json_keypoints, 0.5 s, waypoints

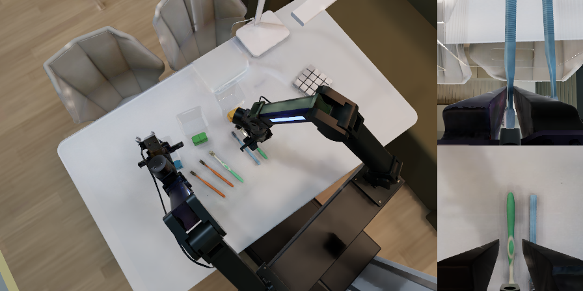R 338 -93 56, -22 1 -98, 5 100 0, 29. L 599 204 146, 87 -23 -43, 25 97 0, 6. Camera 285 172 1032, 16 -14 -98, -67 -74 0
{"right": {"points": [364.5, -94.5, 172.8, 336.9, -117.8, 55.7, 339.4, -68.9, 55.6]}, "left": {"points": [494.4, 231.6, 197.7, 602.4, 216.9, 145.8, 595.7, 191.4, 145.9]}}

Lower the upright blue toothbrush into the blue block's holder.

{"right": {"points": [364.4, -93.7, 168.6, 336.8, -116.7, 51.6, 339.3, -68.6, 51.5]}, "left": {"points": [494.9, 232.6, 198.0, 605.7, 229.3, 146.6, 594.9, 184.6, 146.7]}}
